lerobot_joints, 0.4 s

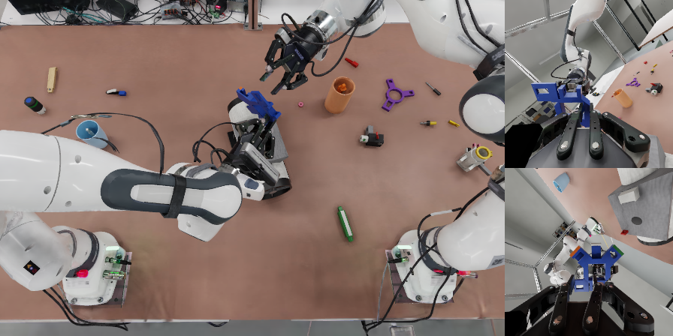R joints 13 28 16 -92 66 80 17, 385 -33 393, -75 65 -14, -42 -62 -66, 39. L joints -40 0 -36 -140 125 120 -107, 307 -30 345, 86 -51 -5, -41 -63 -66, 14. Camera -87 14 1038, 35 0 -94, -1 -100 0
{"right_j1.pos": 13.4, "right_j2.pos": 28.0, "right_j3.pos": 15.7, "right_j4.pos": -91.7, "right_j5.pos": 66.1, "right_j6.pos": 79.7, "right_j7.pos": 16.9, "right_grip.pos": 46, "left_j1.pos": -40.2, "left_j2.pos": -0.2, "left_j3.pos": -36.3, "left_j4.pos": -139.8, "left_j5.pos": 125.4, "left_j6.pos": 119.7, "left_j7.pos": -106.5, "left_grip.pos": 16}

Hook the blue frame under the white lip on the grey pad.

{"right_j1.pos": 14.7, "right_j2.pos": 25.9, "right_j3.pos": 17.0, "right_j4.pos": -96.2, "right_j5.pos": 67.8, "right_j6.pos": 83.2, "right_j7.pos": 15.5, "right_grip.pos": 46, "left_j1.pos": -40.2, "left_j2.pos": -0.5, "left_j3.pos": -36.3, "left_j4.pos": -139.9, "left_j5.pos": 125.4, "left_j6.pos": 119.7, "left_j7.pos": -106.5, "left_grip.pos": 0}
